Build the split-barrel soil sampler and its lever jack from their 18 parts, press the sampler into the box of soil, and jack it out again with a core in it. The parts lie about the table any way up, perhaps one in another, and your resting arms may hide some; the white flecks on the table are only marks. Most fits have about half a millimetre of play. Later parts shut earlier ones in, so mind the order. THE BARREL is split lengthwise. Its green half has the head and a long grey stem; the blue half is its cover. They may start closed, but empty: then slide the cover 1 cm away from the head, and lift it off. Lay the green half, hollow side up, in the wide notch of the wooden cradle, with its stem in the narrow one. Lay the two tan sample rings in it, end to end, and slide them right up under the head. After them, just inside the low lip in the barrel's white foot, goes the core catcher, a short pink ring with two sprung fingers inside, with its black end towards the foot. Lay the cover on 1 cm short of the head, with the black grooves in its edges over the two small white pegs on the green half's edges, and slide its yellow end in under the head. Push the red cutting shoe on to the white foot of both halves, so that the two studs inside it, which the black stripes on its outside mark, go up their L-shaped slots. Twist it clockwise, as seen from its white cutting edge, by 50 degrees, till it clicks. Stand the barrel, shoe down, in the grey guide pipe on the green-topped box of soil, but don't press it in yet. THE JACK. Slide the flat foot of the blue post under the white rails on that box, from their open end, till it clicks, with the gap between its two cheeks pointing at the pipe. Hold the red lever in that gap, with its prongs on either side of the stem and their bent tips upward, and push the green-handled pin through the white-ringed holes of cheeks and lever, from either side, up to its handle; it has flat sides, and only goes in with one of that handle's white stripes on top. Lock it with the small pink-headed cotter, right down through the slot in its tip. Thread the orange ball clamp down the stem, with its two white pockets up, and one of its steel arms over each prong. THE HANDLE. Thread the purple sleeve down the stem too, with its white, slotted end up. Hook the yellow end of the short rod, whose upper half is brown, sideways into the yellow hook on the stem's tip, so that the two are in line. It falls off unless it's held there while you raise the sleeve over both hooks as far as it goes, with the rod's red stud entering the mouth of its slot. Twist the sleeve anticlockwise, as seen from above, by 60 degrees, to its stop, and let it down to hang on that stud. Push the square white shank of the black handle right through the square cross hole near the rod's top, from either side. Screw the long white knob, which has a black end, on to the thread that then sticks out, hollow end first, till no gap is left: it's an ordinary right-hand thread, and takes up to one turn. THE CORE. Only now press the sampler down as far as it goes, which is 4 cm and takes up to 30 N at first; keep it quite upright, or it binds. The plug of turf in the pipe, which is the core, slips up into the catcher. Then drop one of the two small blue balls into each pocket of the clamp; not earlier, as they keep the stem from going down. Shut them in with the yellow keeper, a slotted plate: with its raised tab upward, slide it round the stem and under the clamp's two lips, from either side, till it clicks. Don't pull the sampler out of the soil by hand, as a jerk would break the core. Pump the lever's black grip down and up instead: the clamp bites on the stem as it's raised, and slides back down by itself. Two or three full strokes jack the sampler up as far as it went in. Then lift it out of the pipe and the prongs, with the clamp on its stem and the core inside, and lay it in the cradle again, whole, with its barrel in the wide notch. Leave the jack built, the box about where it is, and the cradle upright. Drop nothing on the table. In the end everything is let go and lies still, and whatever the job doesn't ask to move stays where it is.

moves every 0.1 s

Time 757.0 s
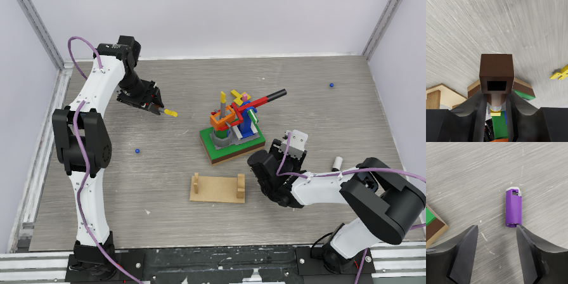C560 R553727374539531586591502458045 L453714402516598513537482591020

R514513467467496502500 L529464493515524490490
R518515463465497501500 L528465494516524490490
R519512464465499503500 L528467495517524490490
R516508464465500504500 L529469497518525490490
